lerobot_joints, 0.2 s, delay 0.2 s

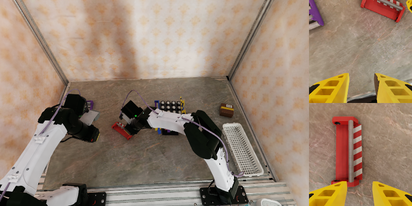R joints 51 125 94 -31 3 1, 331 102 65, 33 34 -88, 76 -65 4, 32. L joints -3 69 63 -70 3 11, 230 268 180, 24 -8 -97, -31 -95 0, 33. Camera -119 16 833, 62 -4 -78, -5 -100 2
{"right_j1.pos": 51.4, "right_j2.pos": 124.5, "right_j3.pos": 94.2, "right_j4.pos": -31.3, "right_j5.pos": 3.1, "right_j6.pos": 1.1, "right_grip.pos": 34, "left_j1.pos": -3.2, "left_j2.pos": 68.9, "left_j3.pos": 63.3, "left_j4.pos": -70.1, "left_j5.pos": 3.4, "left_j6.pos": 11.4, "left_grip.pos": 35}

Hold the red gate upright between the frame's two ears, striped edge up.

{"right_j1.pos": 52.6, "right_j2.pos": 125.6, "right_j3.pos": 94.3, "right_j4.pos": -28.9, "right_j5.pos": 2.6, "right_j6.pos": 1.3, "right_grip.pos": 35, "left_j1.pos": -3.2, "left_j2.pos": 68.9, "left_j3.pos": 63.3, "left_j4.pos": -70.1, "left_j5.pos": 3.4, "left_j6.pos": 11.4, "left_grip.pos": 35}
